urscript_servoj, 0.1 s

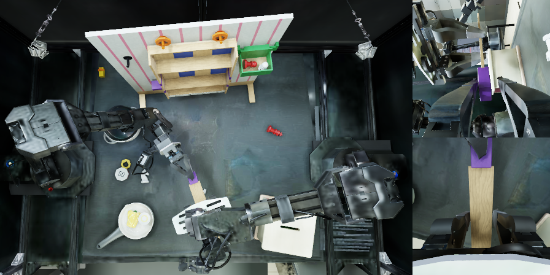R joints 13 26 -19 2 83 -96, -111 0 140, -3 -2 -100, 34 -94 1, 34. L joints 27 29 30 -95 86 -119, -25 33 122, -85 -53 0, 2 -3 -100, 23. Camera 15 -2 855, 11 -1 -99, 0 -100 1
servoj([0.2222, 0.4496, -0.3263, 0.0307, 1.4459, -1.6828]) # right
rq_move(108) # right
servoj([0.4689, 0.5120, 0.5227, -1.6558, 1.5090, -2.0776]) # left
rq_move(155) # left

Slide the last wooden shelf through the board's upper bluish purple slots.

servoj([0.2215, 0.4496, -0.3263, 0.0326, 1.4475, -1.6833]) # right
rq_move(255) # right
servoj([0.4704, 0.5154, 0.5271, -1.6595, 1.5044, -2.0748]) # left
rq_move(255) # left
